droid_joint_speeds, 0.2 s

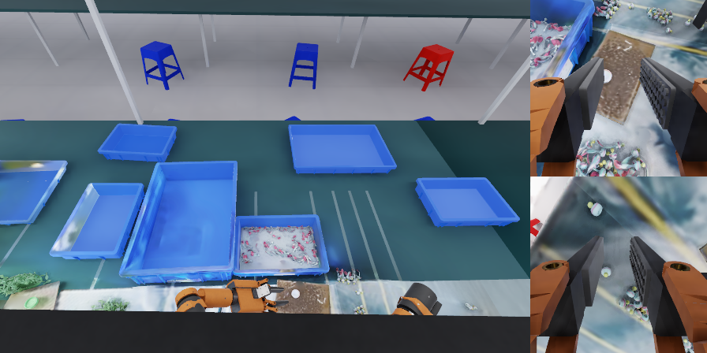R joints 106 -57 -136 -98 35 85 -90, 187 -306 51, 0 1 -100, 74 68 1, 23. L joints -80 -88 150 -98 -6 45 18, 300 -65 143, 22 -71 -67, -95 -31 1, 31. Torso joints 160. Base. Camera 52 -2 971, 67 -1 -74, 1 -100 2

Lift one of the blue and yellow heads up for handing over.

[0.23, 0.09, -0.37, -0.05, 0.12, -0.03, -0.85, 0.66, 0.00, 0.00, 0.00, 0.00, 0.00, 0.00, 0.00, 0.59, 0.000, 0.000, 0.000, 0.00]
